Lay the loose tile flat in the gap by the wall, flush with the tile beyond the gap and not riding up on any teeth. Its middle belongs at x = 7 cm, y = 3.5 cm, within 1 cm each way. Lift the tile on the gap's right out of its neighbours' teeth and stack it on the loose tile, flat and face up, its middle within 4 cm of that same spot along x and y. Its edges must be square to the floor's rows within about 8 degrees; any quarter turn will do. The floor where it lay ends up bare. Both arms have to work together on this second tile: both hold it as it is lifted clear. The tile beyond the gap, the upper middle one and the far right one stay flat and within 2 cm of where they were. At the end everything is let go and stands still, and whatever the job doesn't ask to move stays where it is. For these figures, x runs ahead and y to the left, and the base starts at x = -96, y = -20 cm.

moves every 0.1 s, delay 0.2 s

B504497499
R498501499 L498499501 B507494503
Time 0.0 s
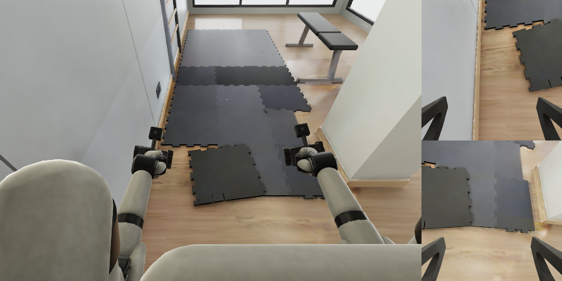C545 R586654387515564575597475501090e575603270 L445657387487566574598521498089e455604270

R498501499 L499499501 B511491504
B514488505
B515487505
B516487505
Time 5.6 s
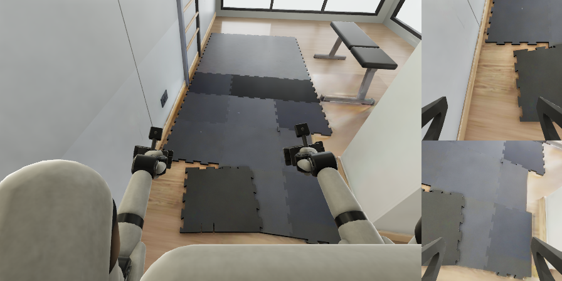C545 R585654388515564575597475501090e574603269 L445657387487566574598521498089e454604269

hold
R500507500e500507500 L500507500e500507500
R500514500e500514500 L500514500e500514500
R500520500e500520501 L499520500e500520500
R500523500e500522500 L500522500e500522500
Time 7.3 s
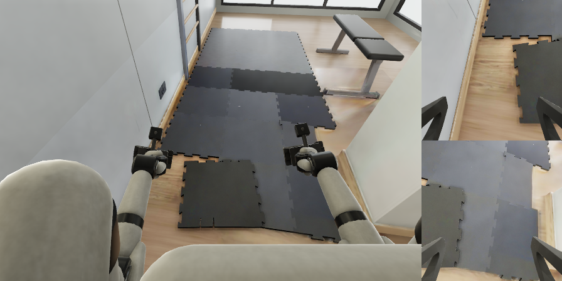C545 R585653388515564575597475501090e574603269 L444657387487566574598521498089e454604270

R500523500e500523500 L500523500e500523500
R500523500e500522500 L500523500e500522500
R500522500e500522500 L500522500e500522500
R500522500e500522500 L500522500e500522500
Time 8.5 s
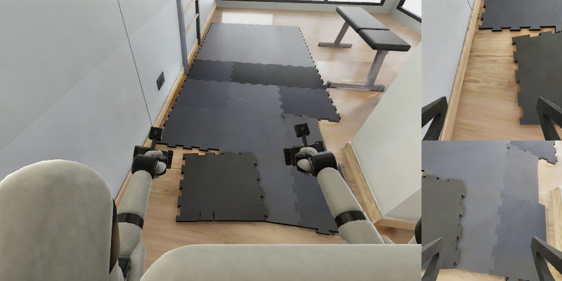C545 R585653388515564575597475501090e574603269 L444657387487566574598521498089e454604270

R500523500e500523500 L500522501e500523500
R500523500e500522500 L500522501e500522500
R500523500e500522500 L500523500e500522500
R500523500e500522500 L500523500e500522500
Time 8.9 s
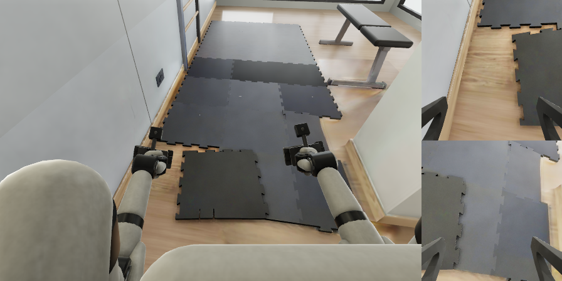C545 R585653388515564575597475501090e574603269 L445657387487566574598521498089e454604270

R500523500e500522500 L500523499e500523500
R500523500e500523500 L500523499e500523500
R500523500e500523500 L500523500e500523500
R500523500e500522500 L500523500e500522500
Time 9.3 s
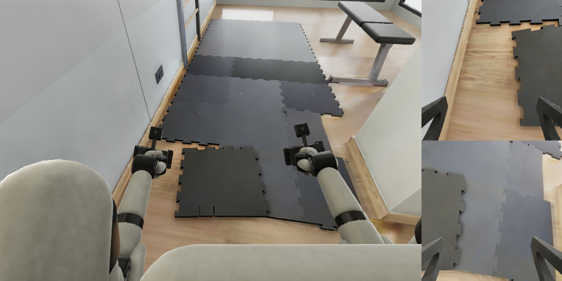C545 R585653388515564575597475501090e574603269 L445657387487566574598521498089e454604270

R500522500e500522500 L500523500e500522500
R500522500e500522500 L500522500e500522500
R500522500e500523500 L501522500e500523500
R500523500e500523500 L500523500e500523500
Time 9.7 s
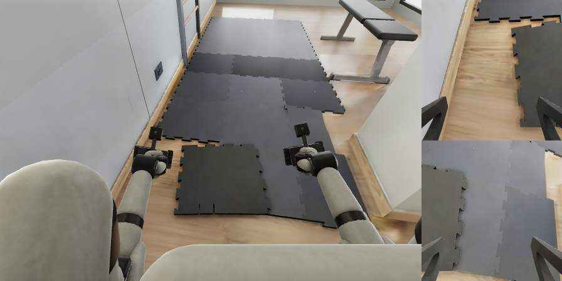C545 R585653388515564575597475501090e574603269 L445657387487566574598521498089e454604270

R500523500e500522501 L500523500e500523500
R500523500e500522501 L500522500e500522500
R500523500e500522501 L500522500e500522500
R500523500e499523501 L500523500e500523500
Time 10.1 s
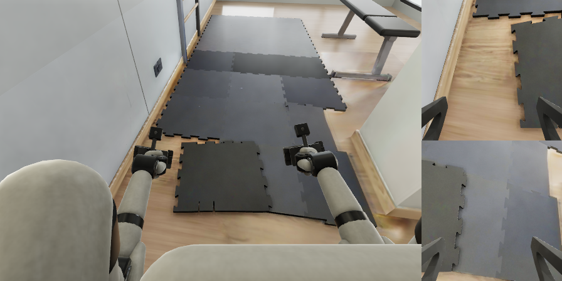C545 R585653388515564575597475501090e574603269 L445657387487566574598521498089e454604270

R500522501e500523501 L500523500e500523500
R499523500e500523501 L500523500e500523500
R500523500e500522500 L500523500e500522500
R500523500e500522500 L500522500e500522500
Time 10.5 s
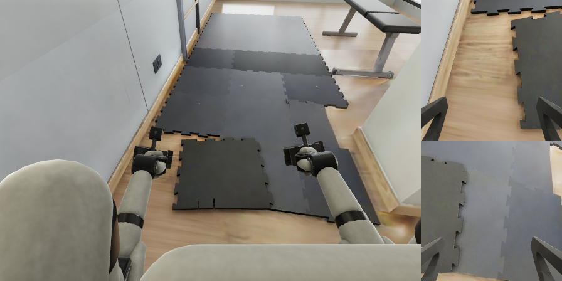C545 R585653388515564575597475501090e574603269 L445657387487566574598521498089e454604270

R500522500e500522500 L501522500e500522500
R500523500e500523500 L501522500e500523500
R500523500e500523500 L500523500e500523500
R500523500e500522500 L500523500e500523500
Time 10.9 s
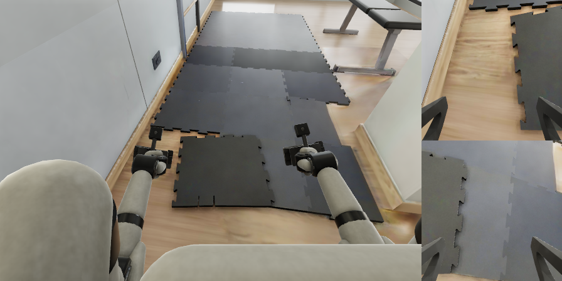C545 R585653388515564575597475501090e574603269 L445657387487566574598521498089e454604270

R500522500e500522500 L500522500e500522500
R500522501e500522500 L500522500e500522500
R500523500e500522500 L500523500e500522500
R500517500e500517500 L500517501e500517500
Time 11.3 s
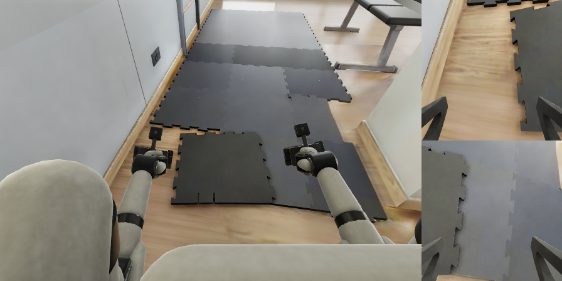C545 R585653388515564575597475501090e574603269 L445657387487566574598521498089e454603270

R500511500e500511500 L501510500e500511500
R500505501e500506500 L501505500e500507500
R500504501e501506500 L500504500e500506500
R500504501e501507500 L500504501e499506500
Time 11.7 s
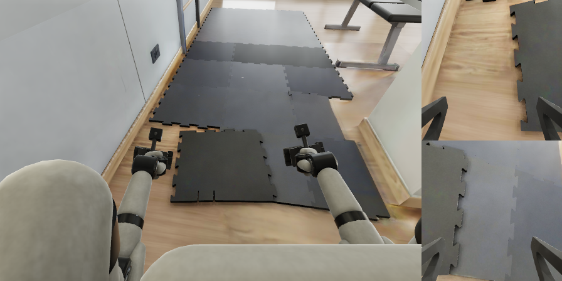C545 R586654387515564575597475501090e574603269 L444658387487566574598521498089e454604270

R500505500e501506500 L500504501e500506500
R500504500e500505500 L500504500e500505500
R500503500e500505500 L500504500e500505500
R500503501e501506500 L500504500e499506500
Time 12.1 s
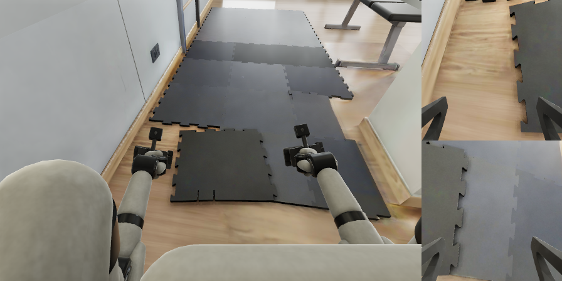C545 R585654387515564575597475501090e574603269 L444657387487566574598521498089e455604270

R501504501e501507500 L500504501e499507500
R500505500e501507500 L500504501e500507500
R500504500e500505500 L501505500e500505500
R500504500e500505500 L500505499e499505500
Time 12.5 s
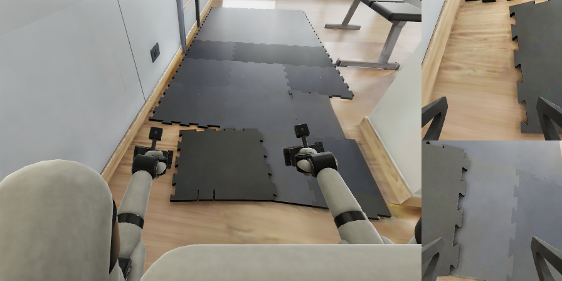C545 R585654387515564575597475501090e574603269 L445657387487566574598522498089e455604270

R500504500e501506500 L500505499e499506500
R501504500e501507500 L500504501e499507500
R501503501e501505500 L500503501e500506500
R500502500e500503500 L500502500e500503500
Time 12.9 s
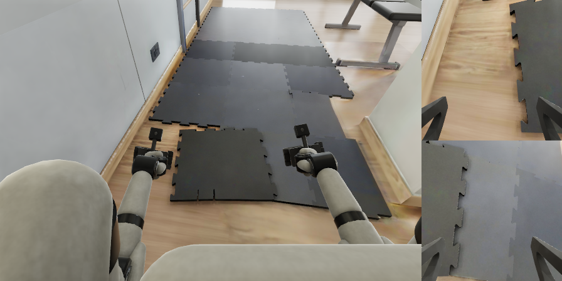C545 R585654388515564575597475501090e574603269 L445657387487566574598522498089e455604270

Re500502500 Le499502500
Re500502500 Le499502500
Re500502500 Le500502500
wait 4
R500508500e500508500 L500508500e500508500
R500515500e500515500 L500515500e500515500
R500521500e500521500 L500521500e500521500
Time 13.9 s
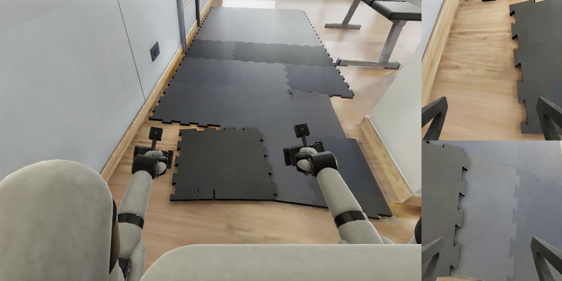C545 R585654388515564576597475501090e574604269 L445657387487566574598522498089e455605270

R500523500e500522500 L500522500e500522500
R500523500e500522500 L500523500e500522500
R500523500e500522500 L500523500e500522500
R500523500e500522500 L501522500e500523500
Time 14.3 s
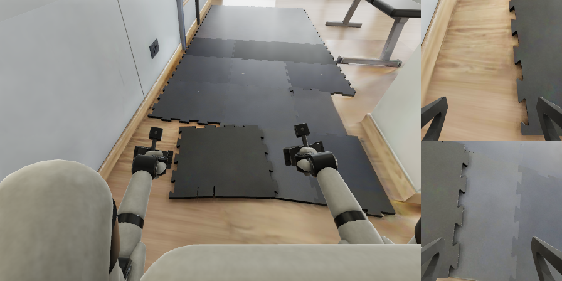C545 R585654388515564575597475501090e574603269 L445657387487566574598522498089e455604270

R500523501e500523500 L501522500e500523500
R500522501e500523500 L500523500e500523500
R500522500e500522500 L500523500e500523500
R500522500e500522500 L501523500e500522500
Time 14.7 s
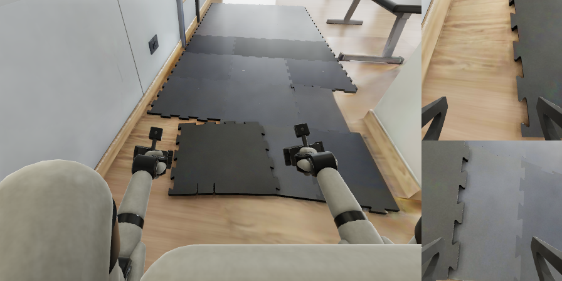C545 R585654388515564575597475501090e574603269 L445657387487566574598522498089e455604270

R500523500e500522500 L500522500e500522500
R500523500e500522500 L500522500e500523500
R500522501e500523500 L501523500e500523500
R500522501e500523500 L500523500e500523500
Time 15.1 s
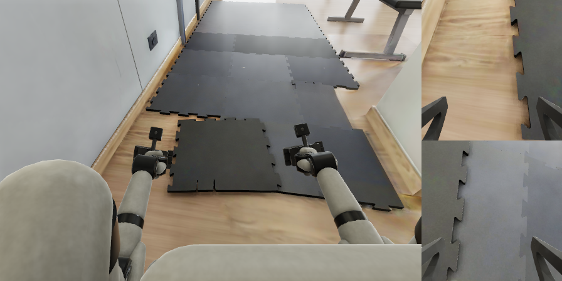C545 R585654388515564575597475501090e574603269 L445657387487566574598522498089e455604270

R500522501e500522500 L500523500e500523500
R500522500e500522500 L501523500e500522500
R500522500e500522500 L500523500e500522500
R500522500e500522500 L500522500e500522500
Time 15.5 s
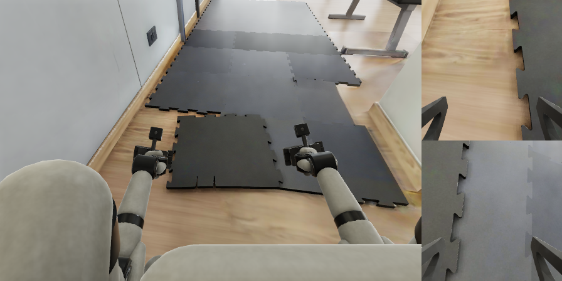C545 R585654388515564575597475501090e574603269 L445657387487566574598522498089e455604270

R500517500e500516500 L501517500e500517500
R500511500e500511500 L500511500e500511500
R500506501e500506500 L500506499e500507500
R500504501e500506500 L500504500e500506499
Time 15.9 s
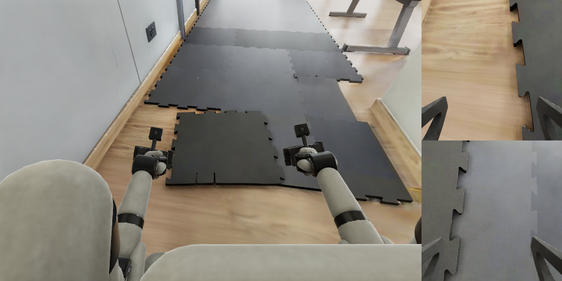C545 R585654387515564575597475501090e574603269 L444658386487567573598522498089e455604270

R500503501e501506500 L500503501e500506500
R500504501e501506500 L500504501e500506500
R500504500e500505500 L500504501e500505500
R500504500e500505500 L500504500e500505500
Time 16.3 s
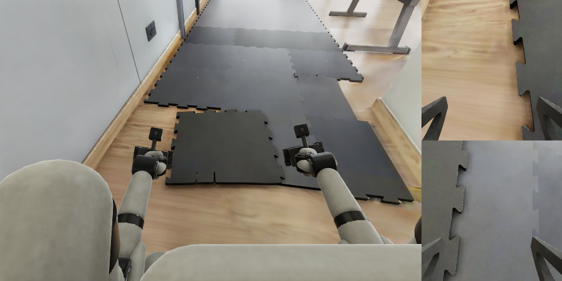C545 R585654387515564575597475501090e574603269 L444658387487566574598522498089e455604270

R501504500e501506500 L500504500e499506500
R501504501e501507500 L500503501e499507500
R501504501e501507500 L500504501e499507500
R500504500e500505500 L500505500e500505500
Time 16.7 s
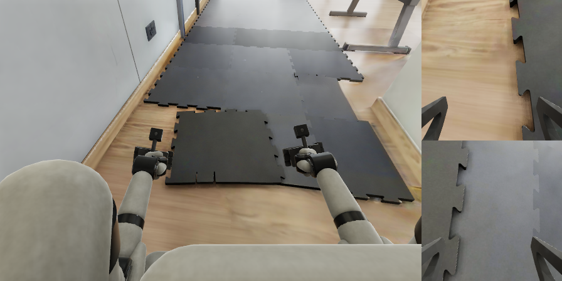C545 R585654387515564575597475501090e574603269 L445657387487566574598522498089e455604270

R501504500e501505500 L500504500e500505500
R501504500e501506500 L500505500e499506500
R501504500e501507500 L500504500e499507500
R500504501e501507500 L500504500e499507500
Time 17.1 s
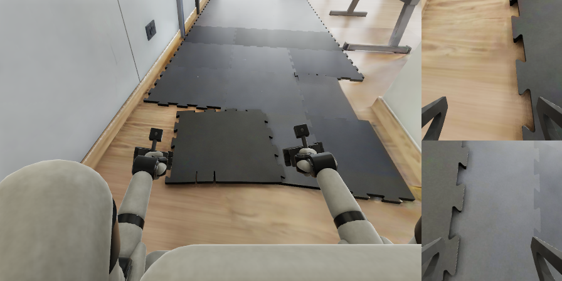C545 R585655387515564575597475501090e574603269 L444658387487566574598522498089e455604270

R500504500e500505500 L501504500e500505500
R500504500e500505500 L500503501e500505500
R501504500e501505500 L500502501e500505500
R501503500e501505500 Le499505500
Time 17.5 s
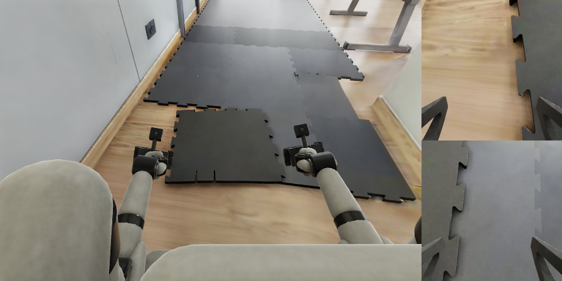C545 R585655387515564575597475501090e574603269 L444658387487566574598522498089e455604270

Re501505500 Le499505499
Re501505500 Le499505499
Re501505500 Le499505499
hold
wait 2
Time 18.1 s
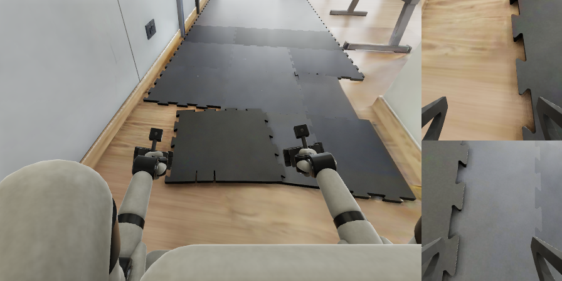C545 R585655387516564575597475501090e574603269 L444658387487566574598522498089e455604270

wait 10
R489504496500495496463 L509504495501506505463
R478507491501489491463 L517506490501511509463
R467511486501485490476 L523510486501514511476
R472512484500486489500 L521512484500514512500
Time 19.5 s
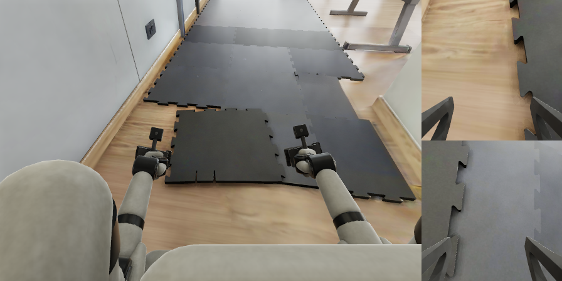C545 R581655387514562577595470507056e574604268 L447657387488564576596527493056e454604268

R475510486500486489500 L519509486501514512500
R472507488501486489500 L520507488501514512500
R472507488502486489500e502503490 L520507487501514512500
R472509487501486489500e501503491 L520508486501514512500e492501489
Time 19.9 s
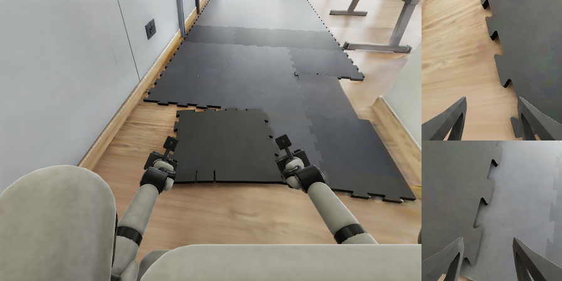C545 R570659382508560579587457525051e577604263 L455661381492561579587542475050e450604263

R471511486500486490500 L520508486502514512500e493501490
R468510487501486490500 L522509486501515511500
R480508490501487488500 L519509488500513512500
R489508493501489485500 L511508492501511515500
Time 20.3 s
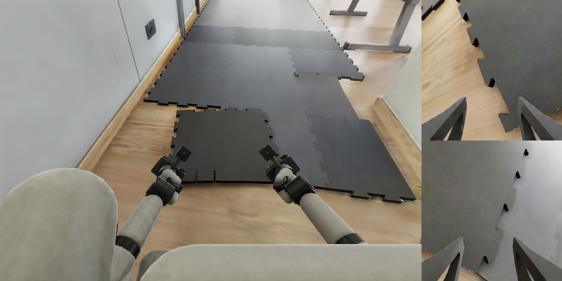C545 R559662377501558581573444539051e579604261 L464663377499559581573556460050e446603261

R496507495502489484500 L511508494501511516500
R494505497502489484500 L509507495502510516500
R493506496502489484500e503498503 L508505496503510516500e499499503
R493506495502490484500e501499502 L509506495502510516500
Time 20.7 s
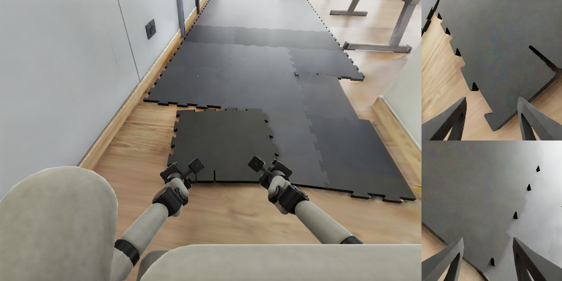C545 R554666374500557582550429549051e581602262 L470667373500558582550571450050e444602261

R492508494501490485500 L511508494501510515500
R489510492500489485500 L513508494501511515500
R498505497501494490500 L503504497501506510500
R500502499501495491500 L503503498501505509500
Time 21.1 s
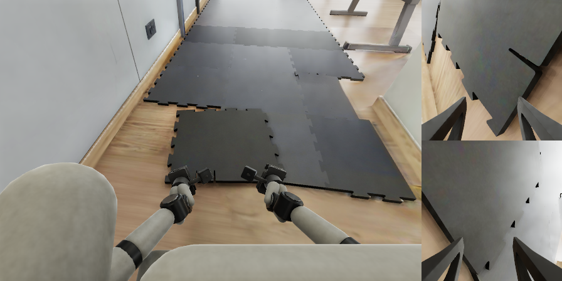C545 R551668371500556583530421553051e582601263 L475669371501556583529579446050e444601263

R497502498501494490500 L504504497502506510500
R495504497501493490500 L507505496501506510500e503502500
R498504498500496494500 L503503498501503505500e503503498
R499503498500496495500e499502498 L504504497500503504500
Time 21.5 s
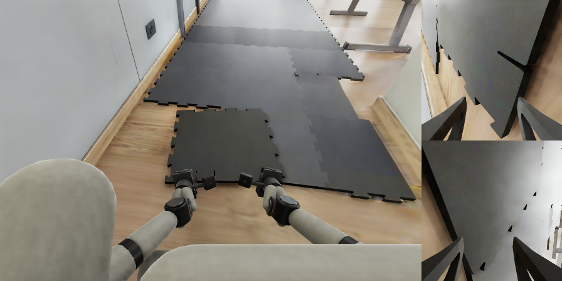C545 R549669371500554584516417554051e582600265 L476671370500555584514583446050e444600265

R497503498501495493500e499502498 L507505496500505506500
R497505496501495492500 L506506496500506508500
R496506495500495492500 L507505496500505508500
R495504497500497496500 L502502499501502505500
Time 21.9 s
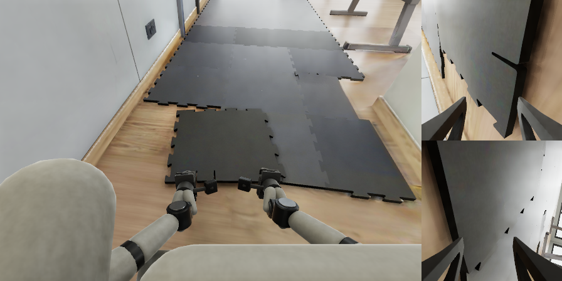C545 R550671370500554584505416554051e582600265 L478672369501555583505583445050e445600265

L502501500
R501499502 L502501500
R502499501
R501499501
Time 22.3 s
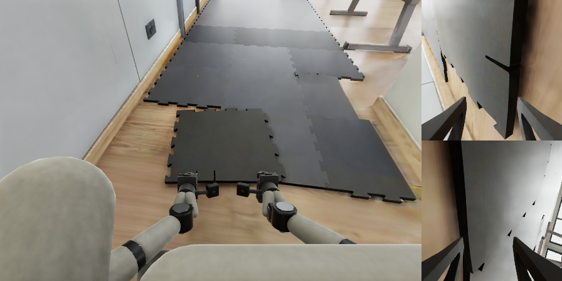C545 R549672369500555584500416555051e582600265 L478673368500555584500584445050e445600265

hold
hold
hold
hold
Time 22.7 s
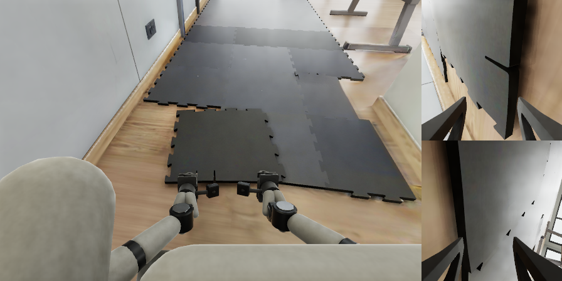C545 R549672369500554584500416554051e582600265 L479673368500555584500584445050e445600266

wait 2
R500508501 L500508501
R500516503499499500500 L500515503499500500500
R500520504 L501518503
R500515506 L501515504
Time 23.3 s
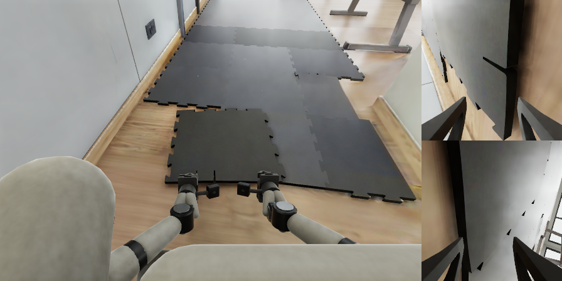C545 R549675369500555583500417555051e581600266 L479676368500556583499583444050e447600266

R500508506 L499509506
R500505504 L500506504
R500504503 L499504503
R501505503 L499504502
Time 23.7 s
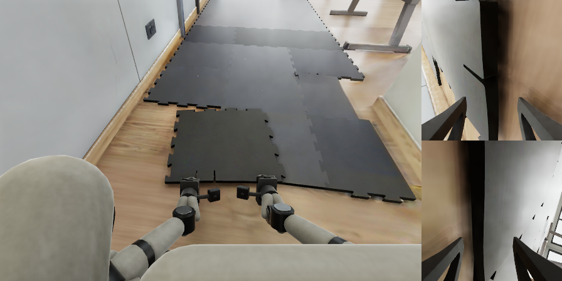C545 R549680370500556583500417556051e577601268 L480681369501556583499583444050e451602268

R501504503 L498504502e506506496
R501503502e495505497 L498503502e505506495
R501501502e498503499 L499504499e502504497
R501503500 L502506496
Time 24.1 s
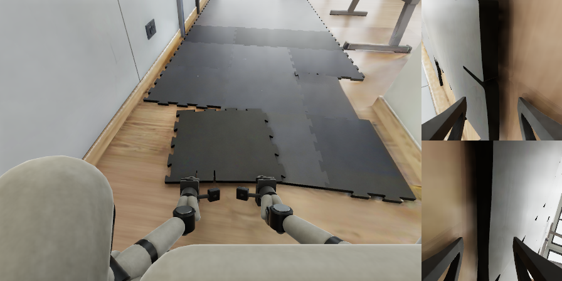C545 R549681371500555584499416555051e576601269 L478681371499554584499584446050e452602268

R498504498e499502499 L501505498e499500501
R500504499 L500505498
R499502500e500500502 L500505497e500501499
R500503500
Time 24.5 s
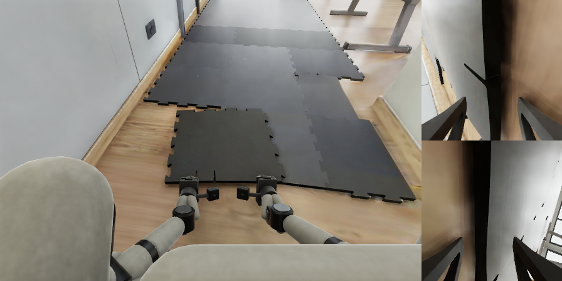C545 R549681371500555584499416555051e575602269 L479683369500556583499583444050e453603268

R500503499e500501500 L500502500e499500502
R500503499 L500503500
R500502500e501500501 L499503500e500501500
R500503500 L500503499
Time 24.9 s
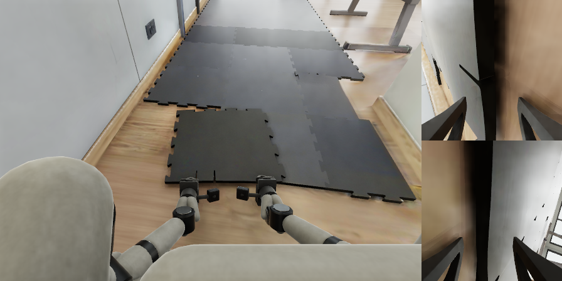C545 R549681370500555584499416555051e575602269 L479682370500555583500583445050e453603268

R500504499 L501504498
R499503499e499502500 L500504499e499499503
R499503499 L500504499
R499502500e501499503 L497505498e499501501
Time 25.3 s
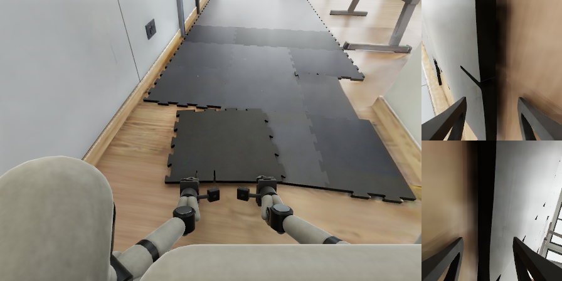C545 R550682370500555584499416555051e575601270 L479682370500555584500584445050e453602269

R500503500 L498505498
R501503499 L499505498
R500502500e500502500 L500504498e499499503
R500503499 L499505498
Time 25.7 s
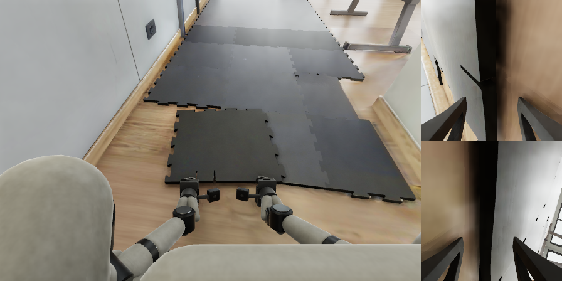C545 R549682370500555584499416555051e574601270 L479682370500554584500584446050e453602270

R500503499e500499503 L499506497e500501500
R501504499 L499505498
R501504499e500501500 L500505497e499500502
R501504499 L501506496
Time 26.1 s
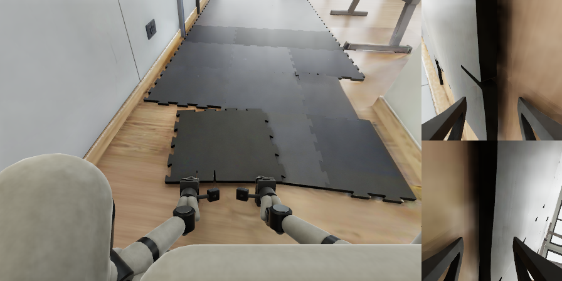C545 R549682370500554584500416554051e574601270 L479682370500554584500584446050e453602270

R501503499e501499502 L498506497e500501500
R501504498 L498506498
R500504498 L501507496
R500503499 L501506496
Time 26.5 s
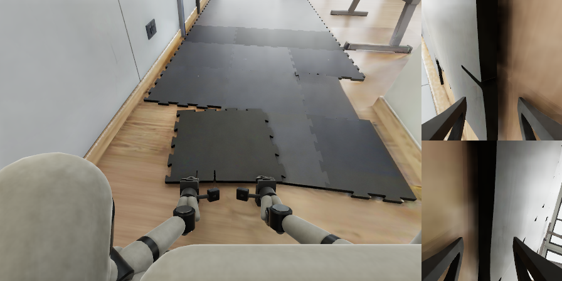C545 R549682371500554584500416554051e574601271 L479682370500554584499584446050e453601271

R501504499 L500506496
R501503499 L500506496
R501503499 L500506496
R501503498 L500506496
